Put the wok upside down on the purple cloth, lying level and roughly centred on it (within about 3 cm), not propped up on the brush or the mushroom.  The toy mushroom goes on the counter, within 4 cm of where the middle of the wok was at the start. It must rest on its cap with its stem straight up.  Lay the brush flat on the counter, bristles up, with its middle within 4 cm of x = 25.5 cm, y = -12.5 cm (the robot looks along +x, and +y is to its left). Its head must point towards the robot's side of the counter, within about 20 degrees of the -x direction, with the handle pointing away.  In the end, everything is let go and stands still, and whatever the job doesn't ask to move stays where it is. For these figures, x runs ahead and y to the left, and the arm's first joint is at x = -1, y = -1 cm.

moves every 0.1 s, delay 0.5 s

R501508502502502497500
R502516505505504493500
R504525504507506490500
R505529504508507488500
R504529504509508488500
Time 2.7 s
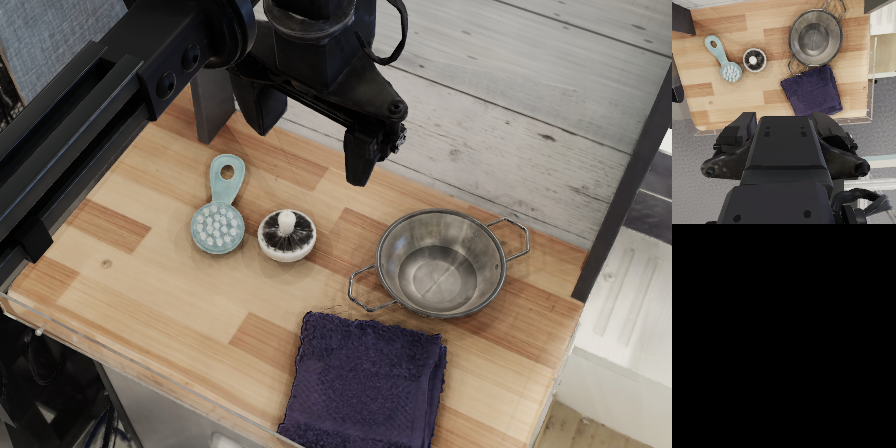C556 R498591327503599511417496555052

R505528504509508488500
R504526503508508488500
R503526504508507487500
R502526504508506488500
R502526504508506489500
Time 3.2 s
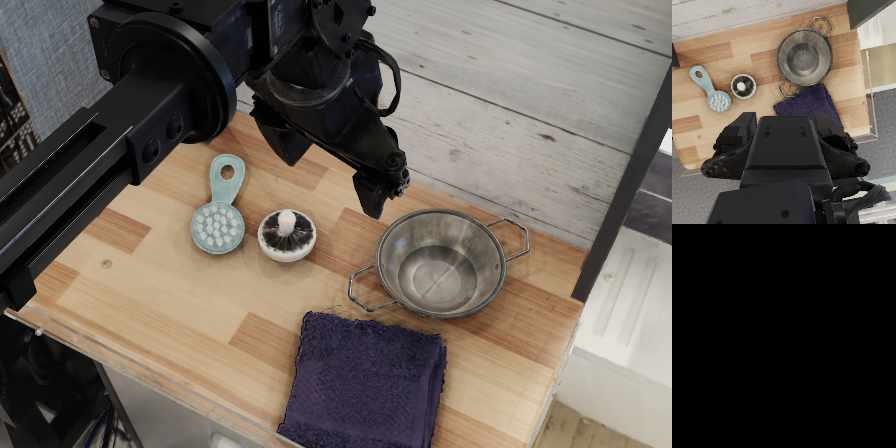C556 R502603329521595522425502567052

R502526504508507488500
R500527504507506488500
R498529503505505490500
R498525503504504491500
R497519501501502494500
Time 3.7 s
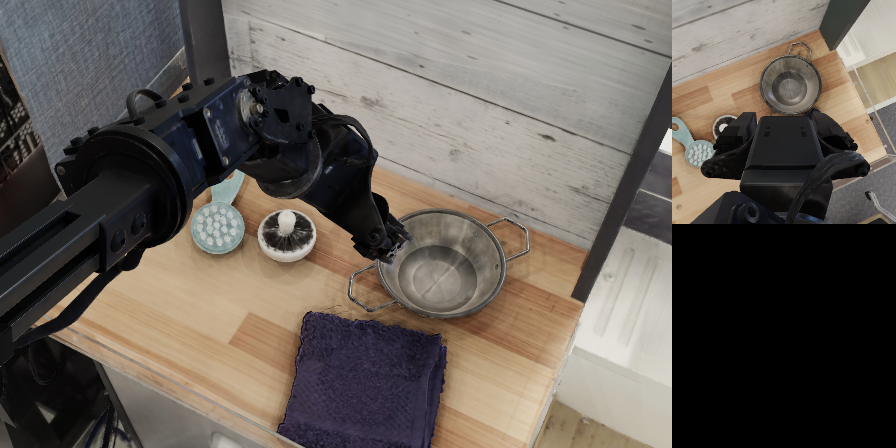C556 R506614331549581532441503581052

R497516500501502495500
R498514501503503494500
R498515500501503495500
R497514500500502496500
R497510500500500497500
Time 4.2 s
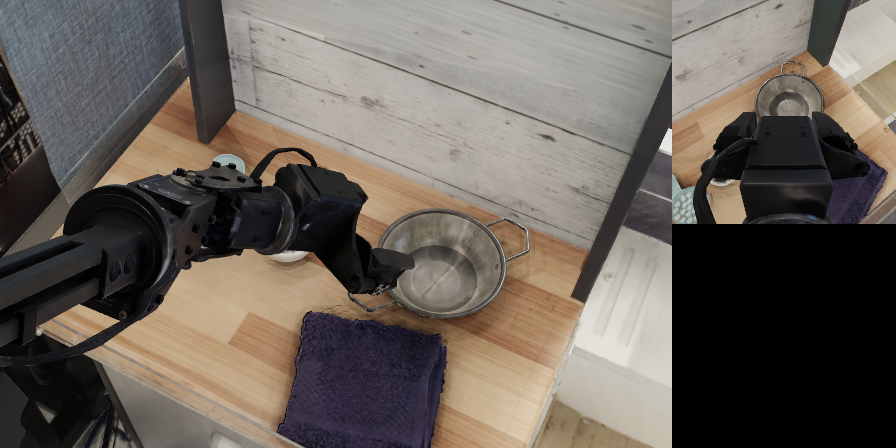C556 R508623333567566535452501588052

R497510500500501497500
R498510500502502496500
R497512501502501496500
R497510500
R496507499
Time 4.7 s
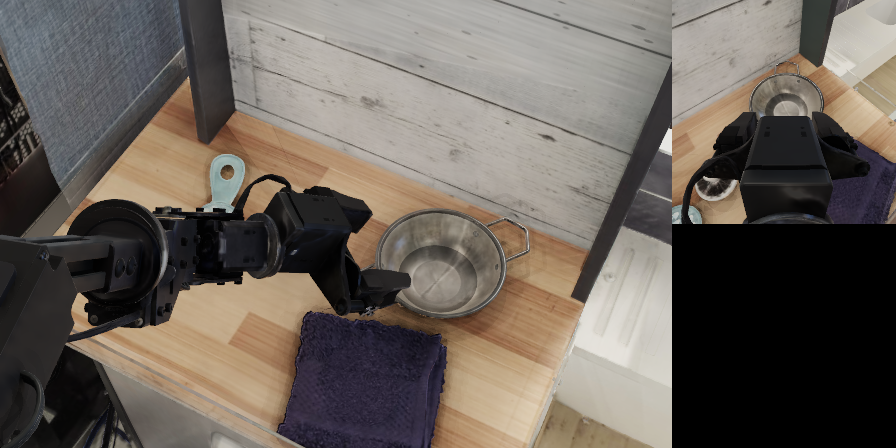C556 R508628333575557534459499591052

R497504500
R497503500
R498503500
R498503500
R498503500
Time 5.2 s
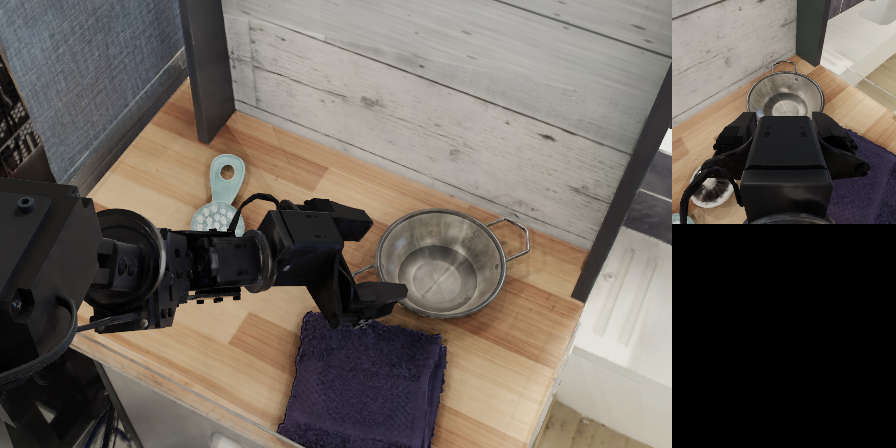C556 R508630333579552533463498593052

R499502500
hold
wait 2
R501506500499501500500
R503510498
R503509498
